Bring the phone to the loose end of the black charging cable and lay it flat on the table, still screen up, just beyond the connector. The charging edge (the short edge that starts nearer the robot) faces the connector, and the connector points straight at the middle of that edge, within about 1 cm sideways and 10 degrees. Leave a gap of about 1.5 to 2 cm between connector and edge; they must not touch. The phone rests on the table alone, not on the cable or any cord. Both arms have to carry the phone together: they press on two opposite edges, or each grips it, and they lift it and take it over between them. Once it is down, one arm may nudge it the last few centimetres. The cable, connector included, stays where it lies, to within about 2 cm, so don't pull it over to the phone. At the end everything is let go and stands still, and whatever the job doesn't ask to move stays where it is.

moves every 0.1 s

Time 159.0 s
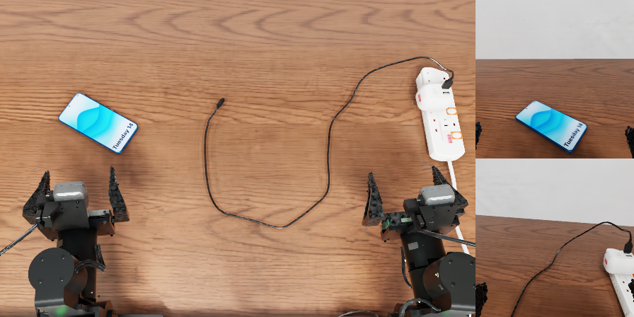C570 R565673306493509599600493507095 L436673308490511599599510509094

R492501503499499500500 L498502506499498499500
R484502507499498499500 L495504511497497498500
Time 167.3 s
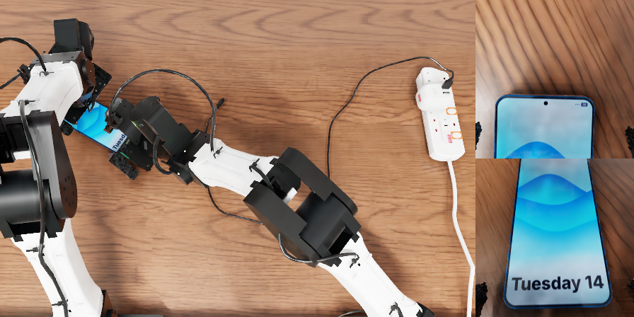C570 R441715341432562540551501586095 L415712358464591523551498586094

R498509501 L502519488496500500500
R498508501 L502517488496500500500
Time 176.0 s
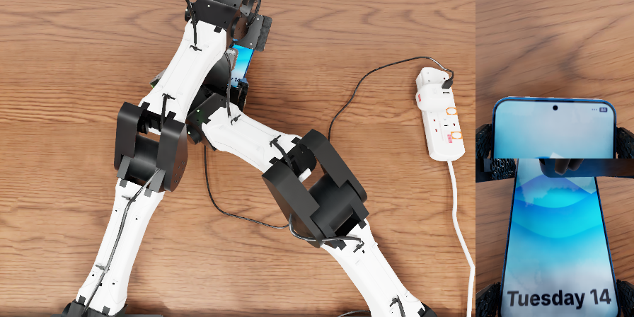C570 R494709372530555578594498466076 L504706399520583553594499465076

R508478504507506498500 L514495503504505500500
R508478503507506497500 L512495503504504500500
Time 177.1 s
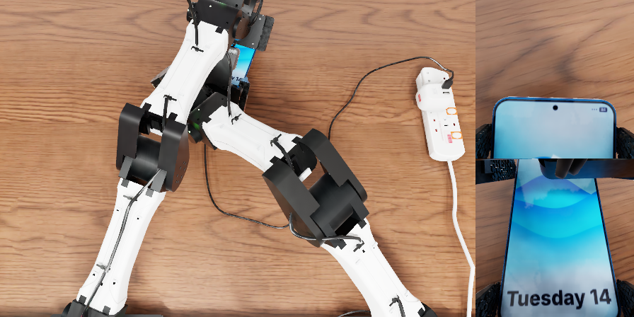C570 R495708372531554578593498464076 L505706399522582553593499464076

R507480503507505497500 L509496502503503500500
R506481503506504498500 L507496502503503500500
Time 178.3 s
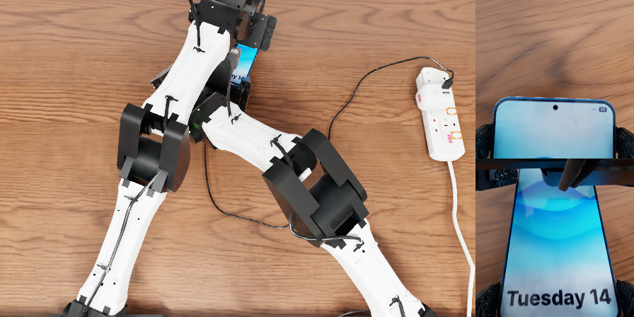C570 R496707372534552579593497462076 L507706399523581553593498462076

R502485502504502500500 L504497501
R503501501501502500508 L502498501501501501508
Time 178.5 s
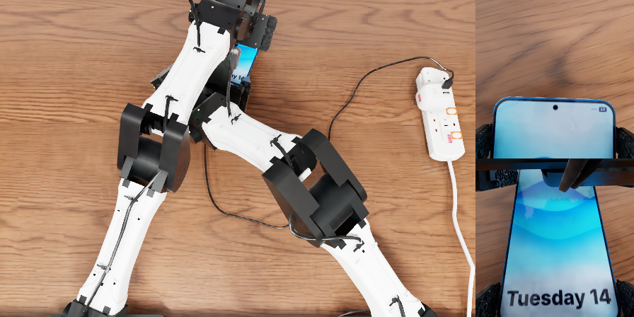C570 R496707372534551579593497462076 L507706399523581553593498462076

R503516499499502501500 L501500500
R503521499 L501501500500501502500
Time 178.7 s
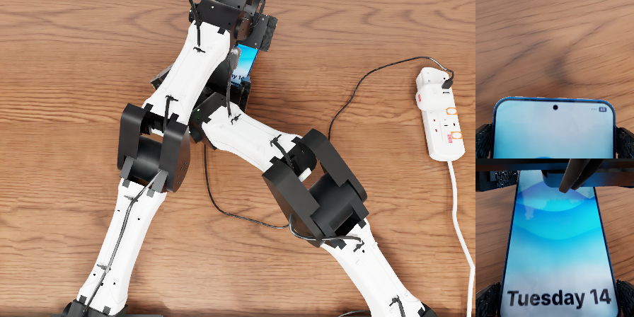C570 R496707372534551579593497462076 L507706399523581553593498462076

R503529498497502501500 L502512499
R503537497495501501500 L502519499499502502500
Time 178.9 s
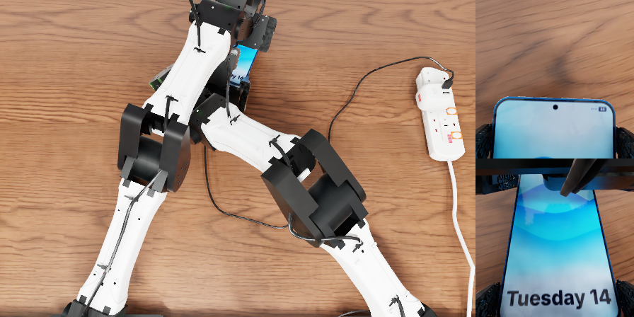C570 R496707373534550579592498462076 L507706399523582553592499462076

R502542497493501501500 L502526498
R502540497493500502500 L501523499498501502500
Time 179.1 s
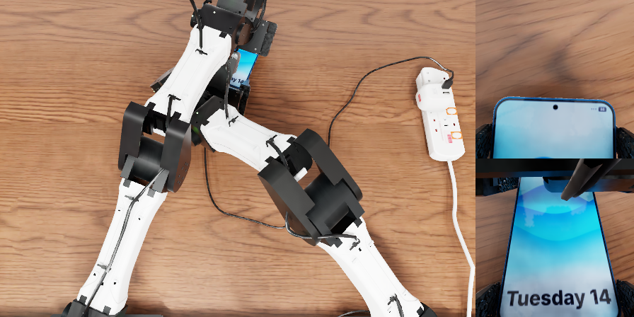C570 R496710372535551579592497461076 L507710399523582552592499461076

R502536497493500502500 L501519499
R502529497494500501500 L501515500
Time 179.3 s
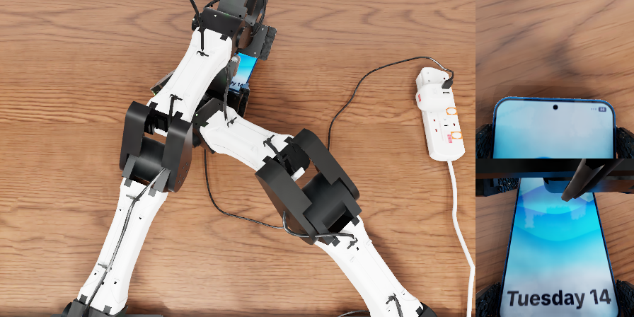C570 R496713372534553578592497461076 L507714398523583551592499461076

R503524498495500501500 L501511501
R503521499496500501500 L501511501500500501500
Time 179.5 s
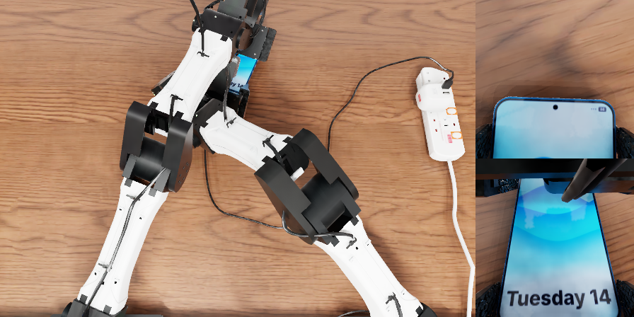C570 R496714372534553578592497461076 L507715398522583551592499461076

R503520499496500501500 L502513500
R503520499496500501500 L502515501499500501500
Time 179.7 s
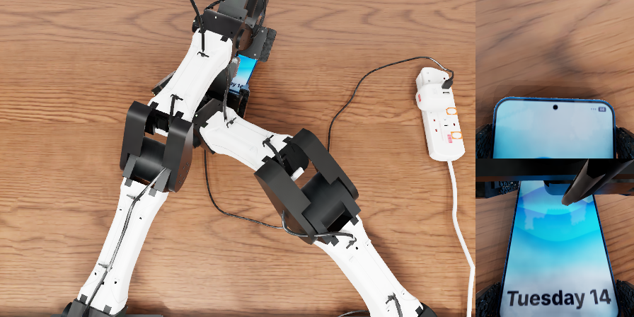C570 R496715372534553578592497461076 L507716398522583551592499461076

R503520499496500501500 L501517500
R503519499496500501500 L501513501
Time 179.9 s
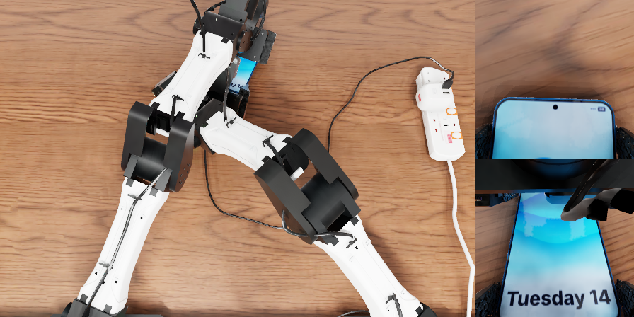C570 R496715372534553577592497461076 L507718398522584550592499461076

R503519499496500501500 L501508501
R503518499496500501500 L502508501
R503518499496500501500 L502508501
R503518499496500501500 L501508501
R503518499496500501500 L501508501
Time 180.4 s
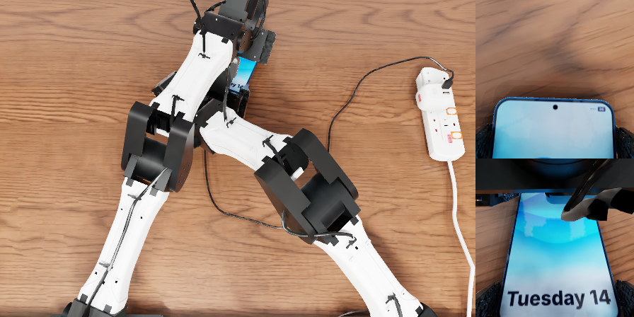C570 R496715372534553577592497461076 L507718398522584550592499461076

R503518499496500501500 L502508501
R503518498496500501500 L501508500
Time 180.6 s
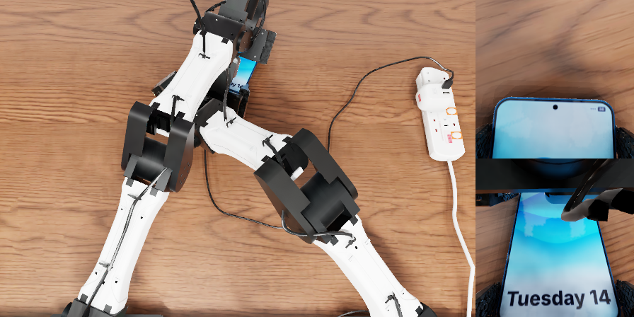C570 R496715372535553577592497461076 L507718398522583550592499461076

R503517498496500501500 L501508500
R503515498496500501500 L501508500
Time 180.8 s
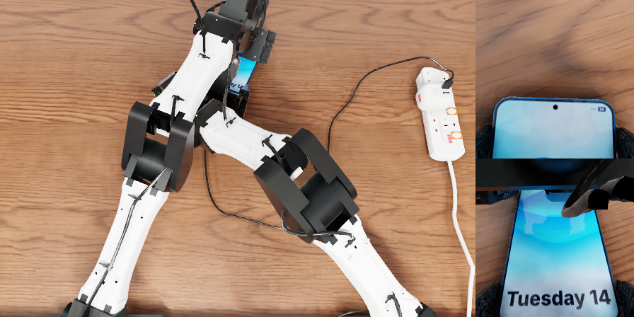C570 R496716372535553577592497461076 L507718398522583550592499461076

R503515498496499501500 L501508500
R503514497496499500500 L501508500
R503514497496499500500 L501508500
R503514497496499500500 L501508500
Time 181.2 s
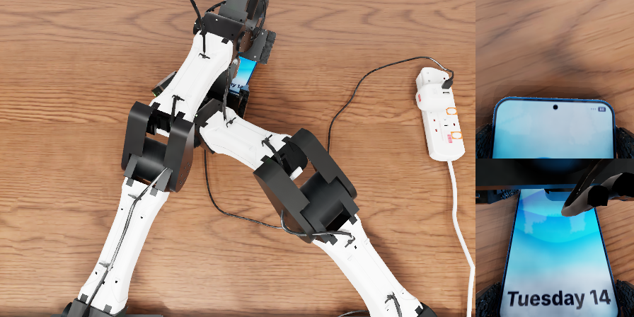C570 R496716372535553577592498461076 L507718399522583551592499461076

R503514497496499500500 L501507500
R502514497496499500500 L501507499
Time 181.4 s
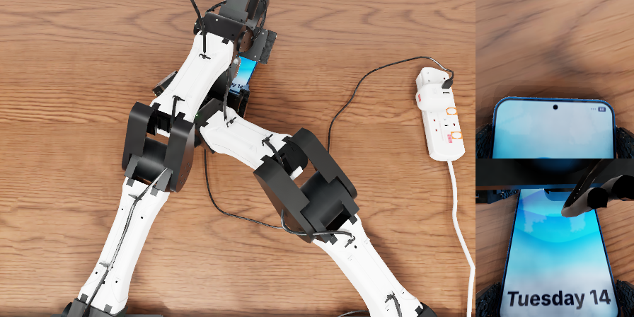C570 R496716372534553577592498461076 L507718399522583551592500461076

R502514496496499500500 L501507499
R502513496496499500500 L500507499
R502513496496499500500 L501507499
R502513496496499500500 L500507499
R502513496496499500500 L500507499
R502513496496499500500 L500507498
R502512496496499500500 L500507498
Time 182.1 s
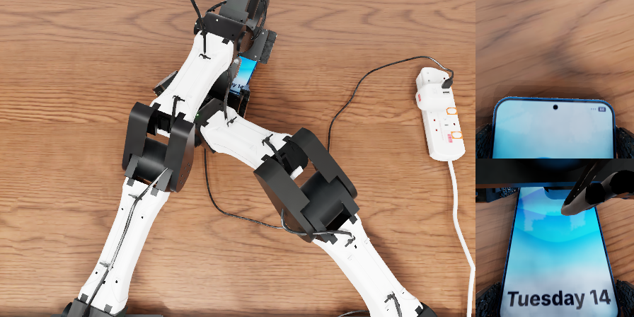C570 R496716373534554577592498461076 L507718399522583551592500461076

R502512496496499499500 L500508498
R502511496497499499500 L500508498
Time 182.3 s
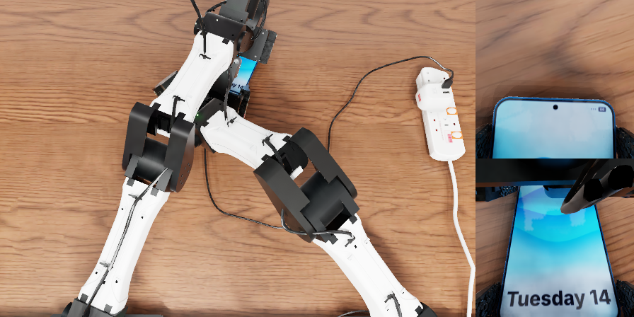C570 R496716373534554577592499460076 L507718399522583551592500461076

R502511496497499499500 L500507498
R502511496497499499500 L500508498
R502510496497499499500 L500507498
R502510496497499499500 L500507498
R502510496497499499500 L500507498
R502510496497499499500 L500507498
R502509496497499499500 L500507498
R502509496497499498500 L500507498
R502509496497499498500 L500507498
R502508496497499498500 L500507498
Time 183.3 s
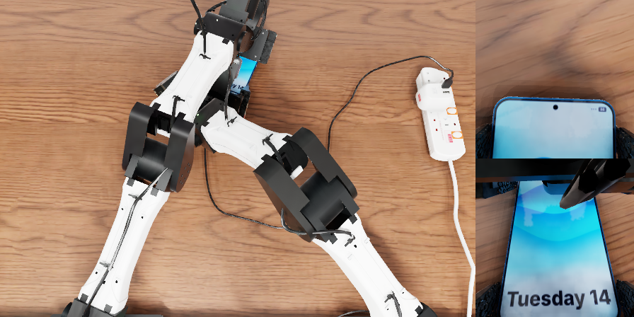C570 R496717373534555577592499461076 L507718399522583551592500461076

R502508496497499498500 L500507498
R502508496497499498500 L500507498
R502507496498499498500 L500507498
R502508496498499498520 L500507498498500501519
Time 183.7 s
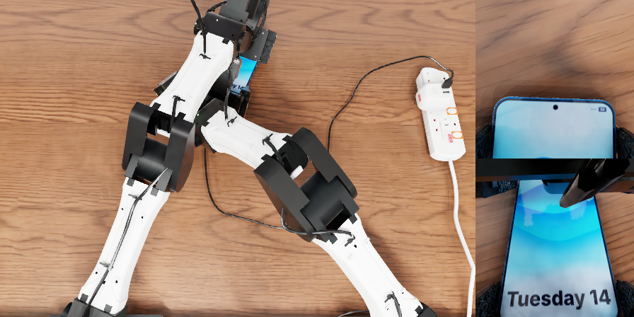C570 R496717373534555577592499460080 L507718399522583551592500461080

R502507496497499498520 L500507498498500501519
R501507497497499498510 L500507498498500501510
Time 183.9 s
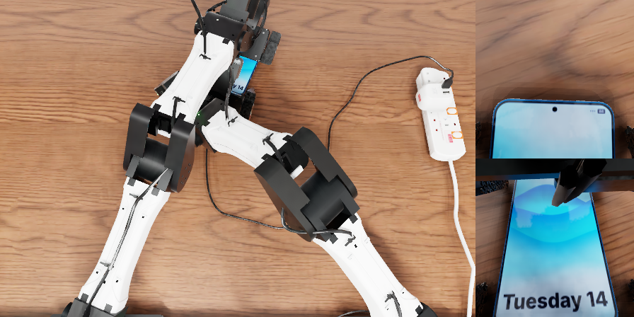C570 R496717373534554577592499460094 L508718399522583551592500461094

R499507496497498499500 L499507498
R499506497498498499500 L500507497
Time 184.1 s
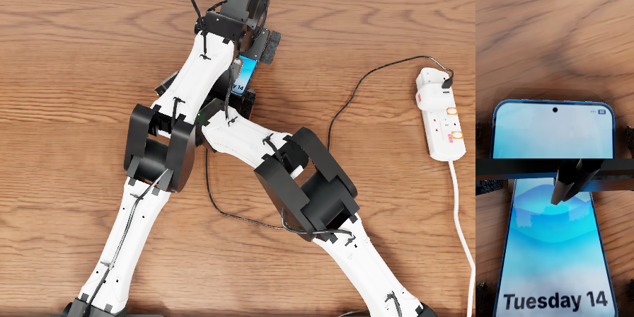C570 R496717373534554577591499460094 L508718399522583551592500461094

R499507496497498498500 L499507497
R499507496497498498500 L501492499501500499500
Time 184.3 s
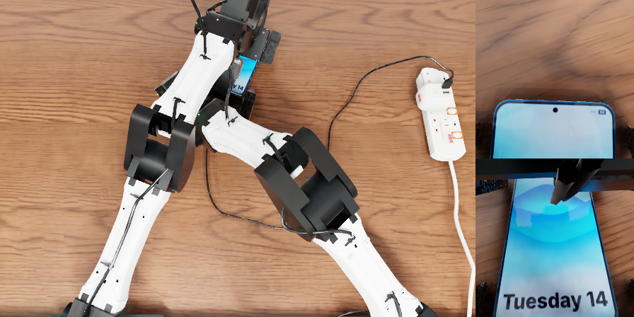C570 R496717373534554577591499460094 L508718399522583551592500461094

R499507496497498498500 L502477502503500498500
R499507496497498498500 L502478500
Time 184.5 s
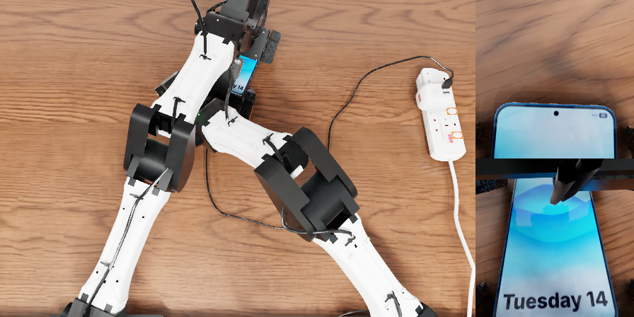C570 R496717373534554577591499460094 L508718400522583552592500461094

R498495498499498500500 L503463502504500498500
R495483500501498502500 L504448503507501497500
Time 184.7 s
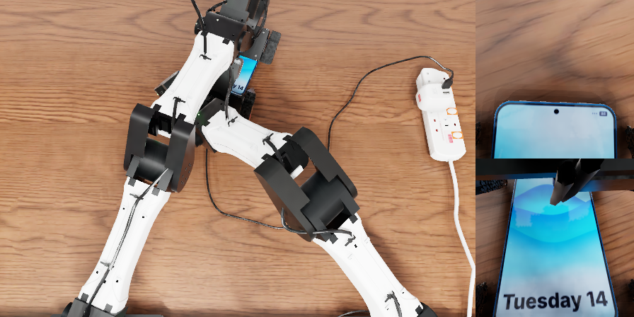C570 R496717373534554577591499460094 L507718399522583551592500461094

R494469502503498504500 L499435504508501496500
R492455504505498506500 L494424504508501496500
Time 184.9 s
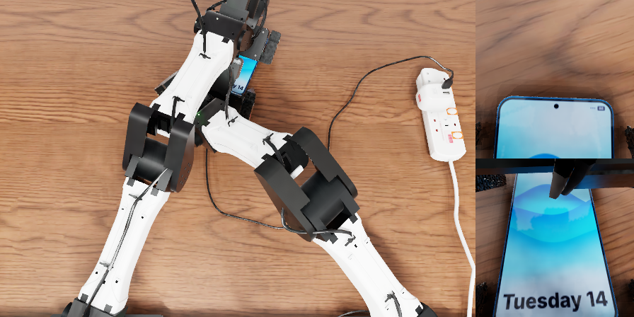C570 R496717372534555576592499460094 L507715399521583551592500461094

R492456503505498505500 L494428506508501496500
R492448503506499505500 L483431506508501496500
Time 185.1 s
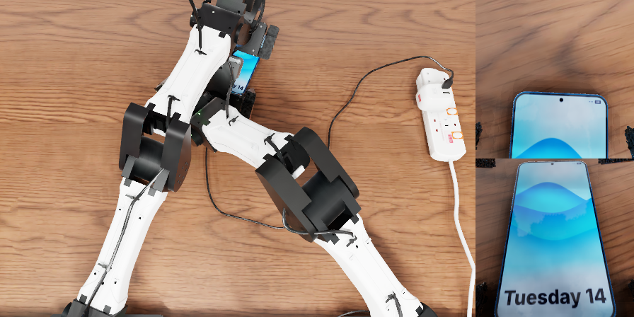C570 R496717372533556576592499461094 L506712398521584551592500462094

R492441502507500505500 L473434504507501497500
R491437503508500506500 L470436501506502497500
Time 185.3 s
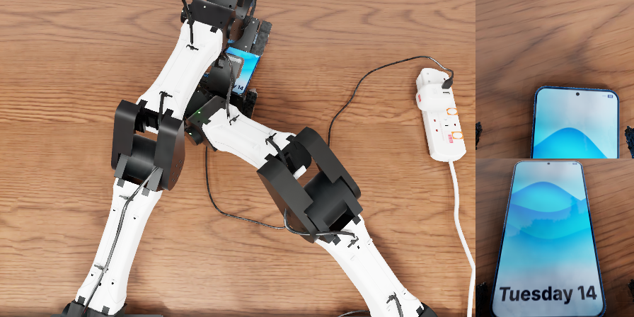C570 R497715371534557575592496461094 L500707399520584551593500463094

R487436498509500506500 L466440500506502497500
R485439491509500506500 L465448497504503498500
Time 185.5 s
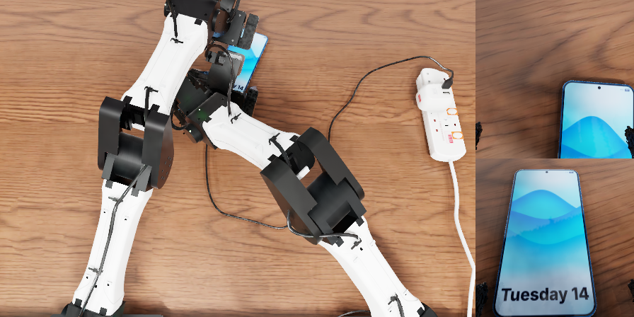C570 R498712370534558574592496461094 L493703399519584551594500465094

R484442486508500506500 L464454495503504498500
R483447489509500506500 L477458497504504498500
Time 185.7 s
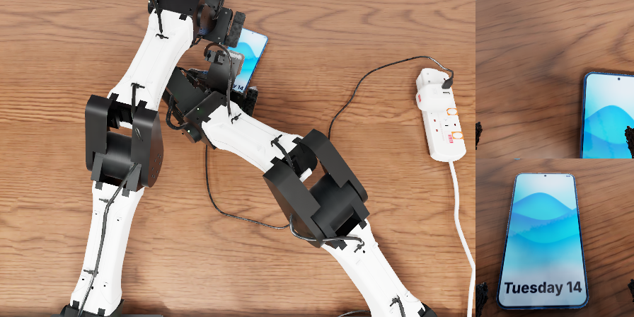C570 R497710369534558574592495461094 L488701398519584550594500465094

R482452486509500505500 L476460495504505498500
R485455482508501503500 L473461494503505498500
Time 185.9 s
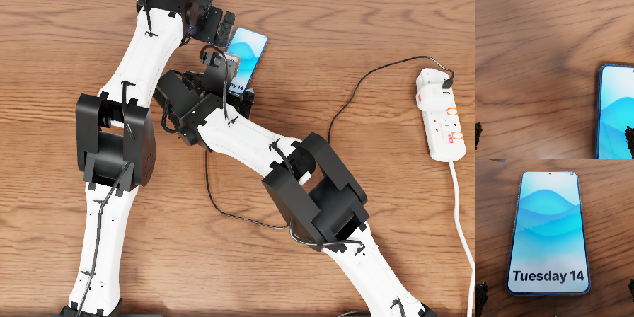C570 R495709366534559573592495462094 L482701397518585549594500465094

R486455478507501503500 L466460494503505498500
R486453485509502504500 L473459497505504498500
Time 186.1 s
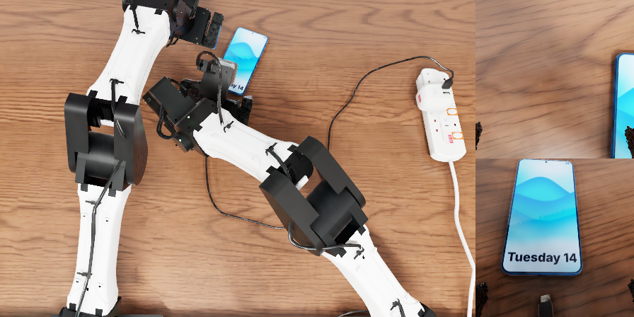C570 R494709362535560572592491463094 L476701397518586547594500465094

R486452489510502505500 L476460497506504498500
R488454492510502505500 L482462495505505498500
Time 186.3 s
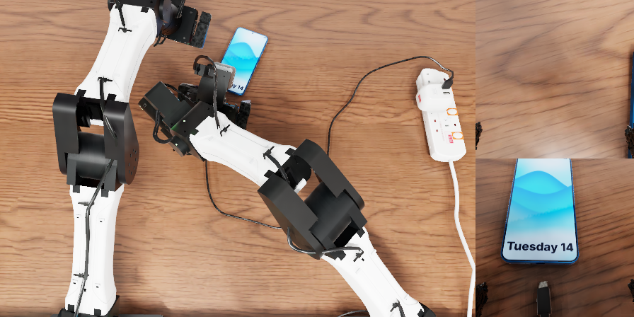C570 R494709359536560571592490462094 L471700396518587546594500465094

R487453493510502506500 L484463496506505498500
R486452494511501506500 L484463497506504498500
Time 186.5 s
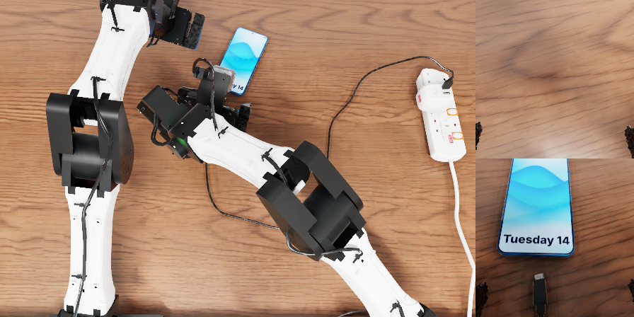C570 R494709358537561570592489462094 L468700395518587545593499465094

R485451496511501507500 L486463498506504498500
R487452497511501506500 L491462499507504498500
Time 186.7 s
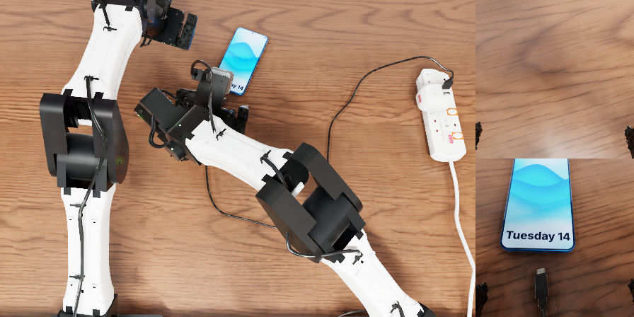C570 R493709357537561570592489462094 L465700395518587545594499465094

R488453498511501506500 L494463499507504497500
R488454499511501506500 L495463499507504497500
